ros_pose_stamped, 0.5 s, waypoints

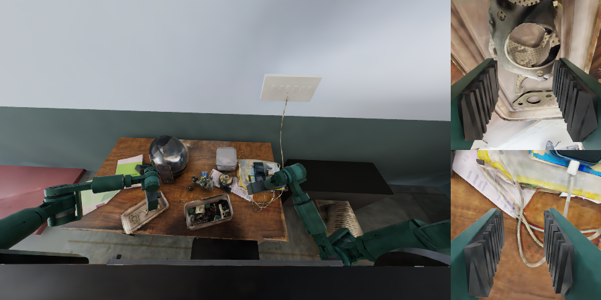R 372 -174 158, 26 5 -96, 21 -98 0, 28. L 326 425 61, -18 33 -93, -89 -46 1, 39. Base. Camera 61 -1 904, 61 0 -79, 0 -100 0
right_pose: {position: {x: 0.3724, y: -0.1742, z: 0.1579}, orientation: {x: -0.985, y: -0.106, z: -0.133, w: 0.014}}
right_gripper: {position: 0.0275}
left_pose: {position: {x: 0.3256, y: 0.4254, z: 0.0610}, orientation: {x: -0.839, y: 0.510, z: 0.166, w: 0.094}}
left_gripper: {position: 0.0387}
base: {forward: 0.0000, left: 0.0000, turn_left: 0.000}

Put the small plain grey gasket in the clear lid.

right_pose: {position: {x: 0.3725, y: -0.1741, z: 0.1579}, orientation: {x: -0.985, y: -0.106, z: -0.133, w: 0.013}}
right_gripper: {position: 0.0269}
left_pose: {position: {x: 0.3291, y: 0.4397, z: 0.0296}, orientation: {x: -0.838, y: 0.512, z: 0.165, w: 0.092}}
left_gripper: {position: 0.0490}
